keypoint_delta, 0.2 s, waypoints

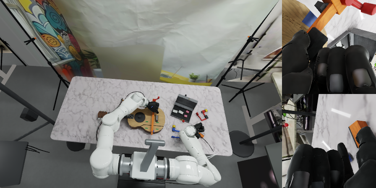R 534 1355 386, 40 86 -31, -61 0 -79, 31, tips 15 -132 210, 29 -159 195, 12 -122 113, 25 -126 115, 25 -115 98. L 122 1307 595, -1 99 15, 99 3 -10, 16, tips -9 154 187, 1 166 190, -9 130 109, -4 126 98, 9 126 85. Camera 1416, 0 87 50, 100 0 0

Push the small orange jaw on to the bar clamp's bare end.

R500500500503500503497500496t500500500i500500500 L502507498485499502516500499t500500500
